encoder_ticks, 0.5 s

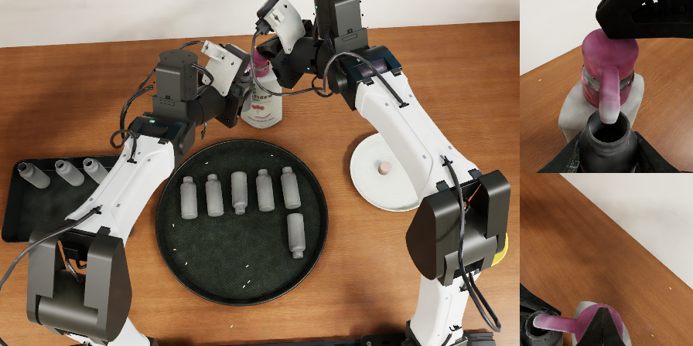R joints 18 117 106 -25 -29 -19, 516 0 254, 53 68 -50, 79 -62 0, 0. L joints -16 104 75 -4 23 11, 481 40 203, 63 -60 -49, -67 -74 6, 30. Camera 24 20 891, 37 0 -93, -5 -100 -2
2251,3376,3248,1766,1717,1827,0,1865,3233,2905,2007,2314,2171,30

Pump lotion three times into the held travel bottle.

2252,3393,3285,1711,1725,1826,0,1865,3233,2905,2007,2314,2170,0
